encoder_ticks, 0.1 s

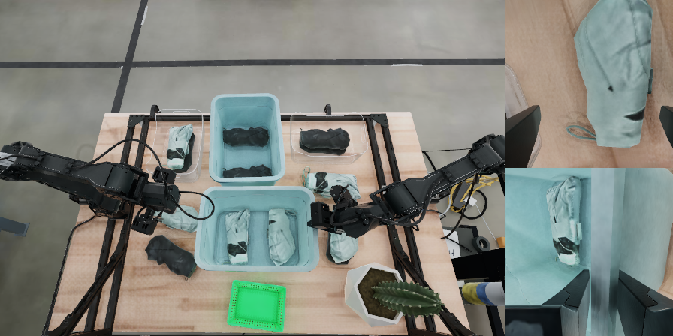R joints 25 70 51 -32 17 109, -88 -149 174, 3 68 -73, -2 -73 -68, 16. L joints -9 63 46 -66 -7 9, -10 283 115, 10 -15 -98, -94 30 -14, 80. Camera -260 7 934, 41 1 -91, 0 -100 -1
2329,2839,2624,1681,2246,3292,16,1946,2766,2572,1301,1968,2147,80

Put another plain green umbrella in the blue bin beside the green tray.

2329,2839,2624,1681,2246,3292,0,1936,2758,2564,1304,1969,2142,80
